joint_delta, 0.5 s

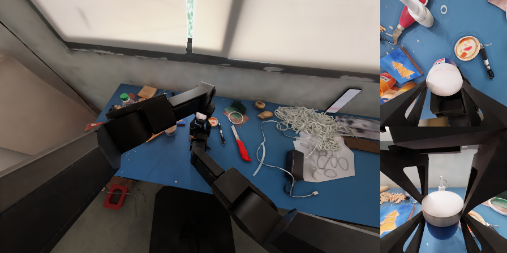R joints -9 -6 36 -61 -18 -42 -23, 584 -47 67, 99 -15 -4, -15 -99 -1, 60. L joints 50 1 -72 59 50 28 -83, 586 -46 98, 0 1 -100, -46 -89 -1, 62. Torso joints 0. Base. Camera 216 24 614, 51 -2 -86, -1 -100 1

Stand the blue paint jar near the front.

R494509516499492488501460 L492551523468530820538459 B500500500
